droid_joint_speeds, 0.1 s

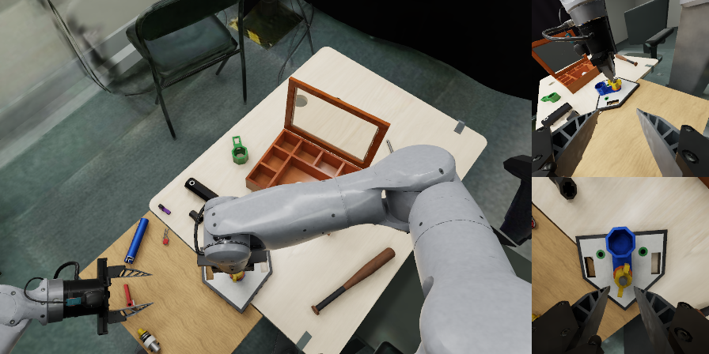R joints -37 -55 1 -102 148 -6 -76, 307 -59 73, -1 1 -100, -43 -90 -1, 34. L joints 33 -42 9 -64 -39 -47 -57, 347 121 116, -20 -86 -47, -89 36 -27, 54. Camera 91 -19 902, 41 -23 -88, -48 -88 0

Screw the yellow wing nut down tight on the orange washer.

[0.35, -0.04, -0.38, 0.01, -0.40, 1.81, 0.29, 0.58, 0.00, 0.00, 0.00, 0.00, 0.00, 0.00, 0.00, 0.29]
